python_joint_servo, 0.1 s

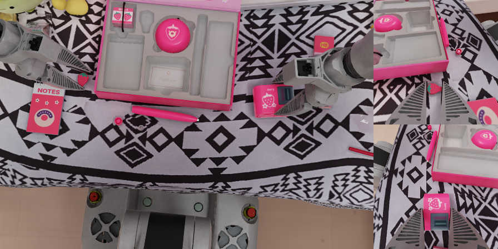R joints 31 -79 -106 -113 20 -15 58, 406 -231 64, -6 37 -93, 99 14 0, 63. L joints -25 73 110 -90 -28 -10 -55, 415 234 23, -8 -54 -84, -99 14 0, 35. Base. Camera 130 -47 1084, 18 2 -98, 10 -100 0
right.servo_j([0.536, -1.386, -1.848, -1.969, 0.352, -0.260, 1.014])
right.gripper.move(0.063)
left.servo_j([-0.438, 1.275, 1.926, -1.566, -0.491, -0.182, -0.964])
left.gripper.move(0.035)
base.move(0.000, 0.000, 0.000)

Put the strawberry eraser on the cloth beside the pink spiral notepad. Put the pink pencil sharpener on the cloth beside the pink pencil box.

right.servo_j([0.532, -1.386, -1.852, -1.969, 0.347, -0.255, 1.012])
right.gripper.move(0.058)
left.servo_j([-0.438, 1.275, 1.927, -1.566, -0.488, -0.183, -0.963])
left.gripper.move(0.030)
